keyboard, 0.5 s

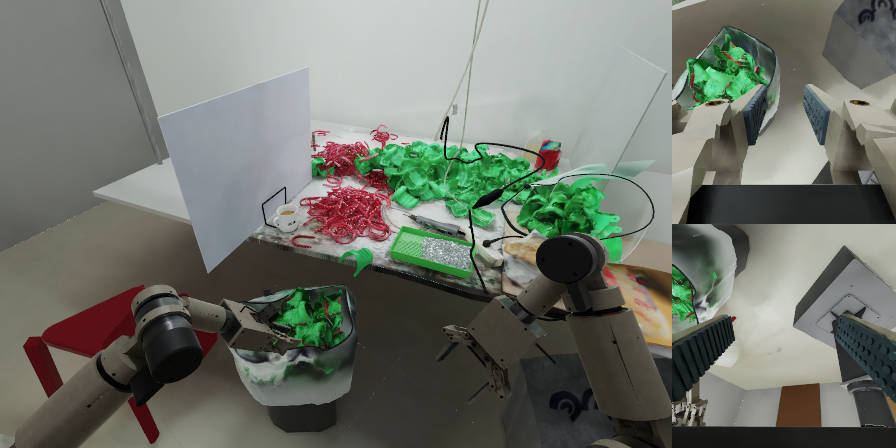R 215 580 318, -43 90 -9, 49 14 -86, 76. L -105 590 418, 47 79 40, 64 0 -77, 31. Base. Head 0 36. Camera 695, 0 58 82, 100 1 0

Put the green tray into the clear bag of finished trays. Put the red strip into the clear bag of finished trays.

L> x1 B 25 0 0.3
